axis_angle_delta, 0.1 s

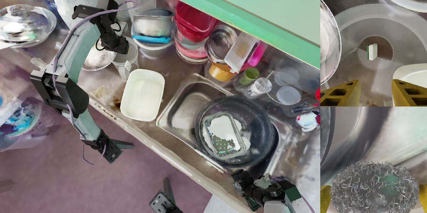R 302 -391 15, 2 -1 -100, -36 -93 1, 94. L 376 426 196, 24 12 -96, 46 -89 0, 34. Camera 179 -7 776, 20 19 -96, 67 -74 -1

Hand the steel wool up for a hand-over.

right position: -0.1 0.2 -1.1; rotation: 0.59 0.81 0.04 1.6; gripper: 9.4
left position: -0.9 -0.9 3.4; rotation: 0.07 -1.00 -0.01 1.0; gripper: 3.5
